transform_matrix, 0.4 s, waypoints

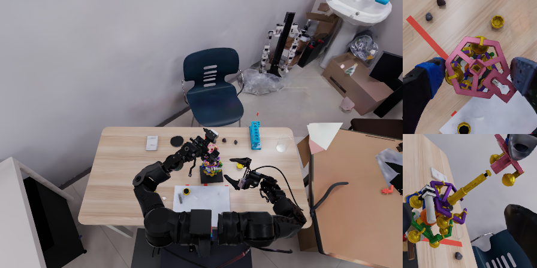R 307 -91 231, 40 92 2, 58 -27 76, 79. L 370 -18 300, 46 -46 -76, -69 -72 1, 59. Camera -139 9 1249, 53 2 -85, 1 -100 -2
right matrix: -0.705 0.584 0.403 0.307 0.296 -0.274 0.915 -0.091 0.645 0.764 0.020 0.231; gripper: 0.079
left matrix: 0.553 -0.694 0.461 0.370 -0.523 -0.720 -0.456 -0.018 0.649 0.011 -0.761 0.300; gripper: 0.059

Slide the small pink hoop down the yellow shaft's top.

right matrix: -0.704 0.585 0.403 0.307 0.297 -0.273 0.915 -0.091 0.646 0.763 0.018 0.231; gripper: 0.080
left matrix: 0.557 -0.698 0.451 0.369 -0.532 -0.716 -0.452 -0.018 0.638 0.012 -0.770 0.292; gripper: 0.018
